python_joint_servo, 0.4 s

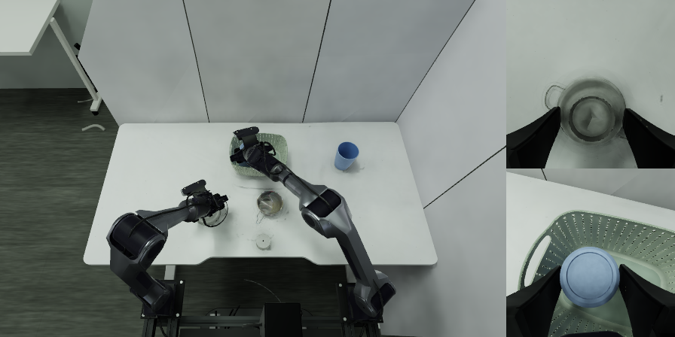R joints 41 139 -113 -28 36 41, 498 52 95, 61 20 -77, 31 -95 1, 61. L joints -36 100 -44 33 34 -89, 285 195 46, 29 17 -94, 48 -88 -1, 69. Camera -84 10 1015, 48 2 -88, 2 -100 -1
right.servo_j([0.713, 2.417, -1.967, -0.492, 0.620, 0.713])
right.gripper.move(0.061)
left.servo_j([-0.621, 1.751, -0.772, 0.574, 0.595, -1.558])
left.gripper.move(0.069)

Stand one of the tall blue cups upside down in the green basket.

right.servo_j([0.711, 2.421, -1.978, -0.473, 0.632, 0.692])
right.gripper.move(0.076)
left.servo_j([-0.621, 1.751, -0.772, 0.572, 0.595, -1.555])
left.gripper.move(0.012)
